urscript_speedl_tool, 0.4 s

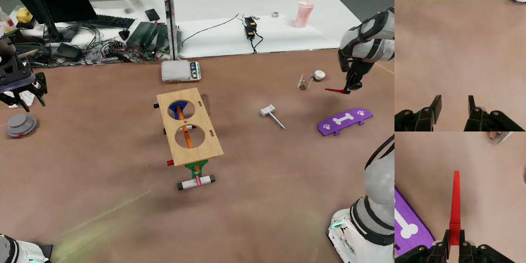R 676 783 854, 2 100 -2, 16 1 99, 15. L -498 552 540, 0 100 0, -86 0 -51, 42. Camera 857, 0 79 62, 100 0 0

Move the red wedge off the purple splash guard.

speedl(in_tool([0.007, 0.004, 0.052, -0.01, -0.01, -0.10]), a=5) # right
rq_move(254) # right
speedl(in_tool([0.000, 0.000, 0.000, 0.00, 0.00, 0.00]), a=5) # left
rq_move(134) # left
